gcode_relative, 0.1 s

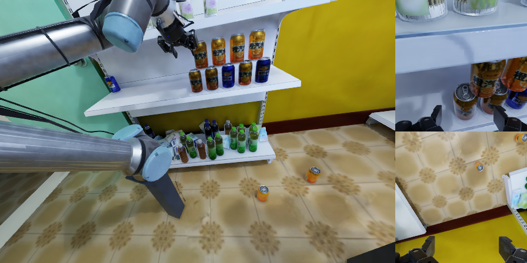R 379 -546 920, 47 1 -89, 0 100 1, 88. L 315 326 920, 72 12 -69, 14 -99 -2, 74. Camera -261 41 997, 70 37 -61, 34 -92 -17

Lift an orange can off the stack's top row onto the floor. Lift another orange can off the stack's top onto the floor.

T2 G91 G1 X3.1 Y-4.9 Z-0.4 A0.2 B-0.9 C0.4 S73.2
